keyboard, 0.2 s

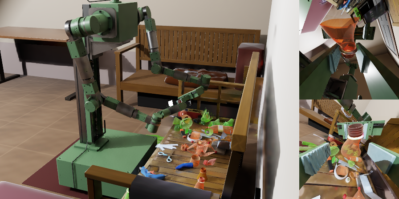R 178 675 1714, 49 15 86, 78 -51 -35, 74. L 187 646 1741, -63 5 -78, 64 -54 -55, 30. Base. Camera 916, 0 34 94, 100 0 0

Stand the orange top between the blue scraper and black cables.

R> d2 f1 w4 L> x5
